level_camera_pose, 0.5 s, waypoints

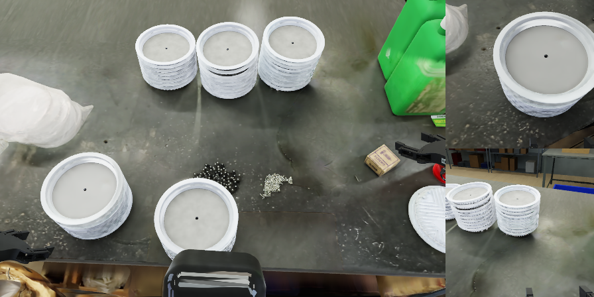R 429 605 407, -27 58 77, 93 -3 35, 62. L -386 697 208, 20 89 40, 89 1 -46, 62. Camera 836, 1 84 54, 100 -1 0
R607651352473558577593497535062 L404674302520589540589501454062

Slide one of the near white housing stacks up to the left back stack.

L406696306521589541589500455062
